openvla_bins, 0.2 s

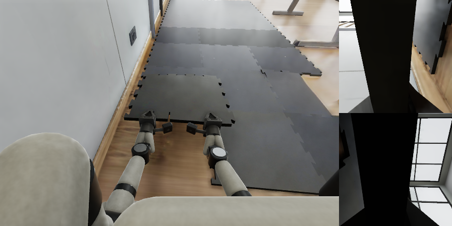R 188 9 779, 6 -68 73, 0 -73 -68, 19. L -91 -1 790, 6 -68 73, -1 74 68, 18. Base. Camera 753, 0 -70 -71

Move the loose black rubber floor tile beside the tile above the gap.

128 128 128 128 128 128 0 128 128 128 128 128 128 0 134 133 128
